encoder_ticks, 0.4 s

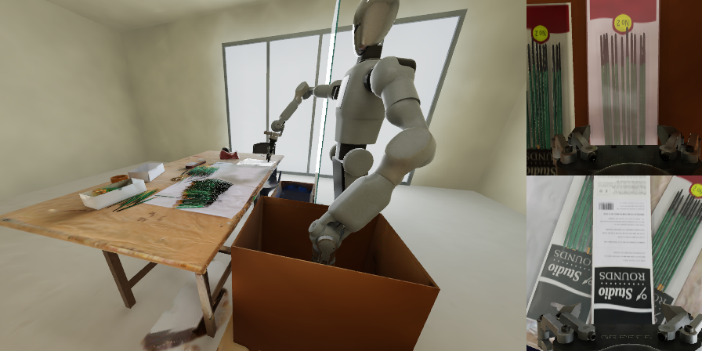R joints 37 35 -118 91 120 -27 14, 485 -386 17, 26 4 -97, 12 -99 -1, 95. L joints 61 -43 16 -48 39 -13 37, 270 502 -298, 1 -1 -100, -97 25 -1, 80. Camera 455 953 362, 4 -94 -34, -100 -5 0
2467,2447,705,3078,3411,1745,2205,95,2740,1554,2228,1499,2486,1900,2474,80

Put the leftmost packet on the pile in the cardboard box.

2467,2469,677,3068,3422,1770,2193,95,2732,1544,2232,1521,2493,1894,2467,65
